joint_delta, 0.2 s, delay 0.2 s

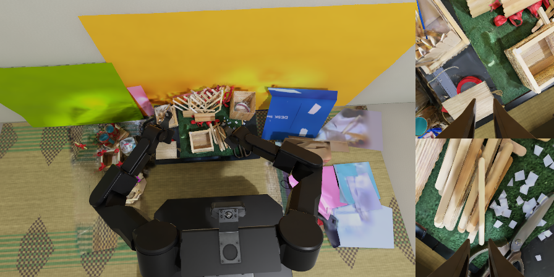R joints -52 27 78 -83 -60 -14 67, 469 -92 60, 16 14 -98, 65 -76 0, 20. L joints 40 -41 -46 93 58 8 -72, 493 217 155, 33 -26 -91, -47 -88 8, 19. Camera 58 57 1240, 35 -2 -94, -6 -100 0

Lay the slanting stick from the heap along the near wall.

R505497504517501513487499 L505483490525515564502501
